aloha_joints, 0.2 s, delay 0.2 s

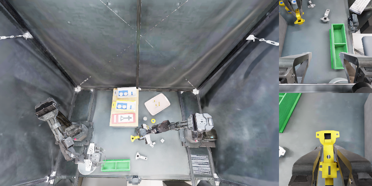R joints -2 11 42 137 23 -147, -34 -2 63, -23 79 -56, 97 24 -6, 18. L joints -56 -24 44 39 56 -75, -173 222 179, 1 -60 -80, -100 0 -1, 62. Camera -164 1 1135, 44 -2 -90, 1 -100 3
[-0.974, -0.426, 0.761, 0.676, 0.970, -1.307, 0.99, -0.042, 0.199, 0.733, 2.393, 0.408, -2.565, 0.29]

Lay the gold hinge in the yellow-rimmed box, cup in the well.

[-0.974, -0.426, 0.761, 0.676, 0.970, -1.307, 0.99, -0.279, 0.125, 0.587, 1.787, 0.569, -1.992, 0.00]
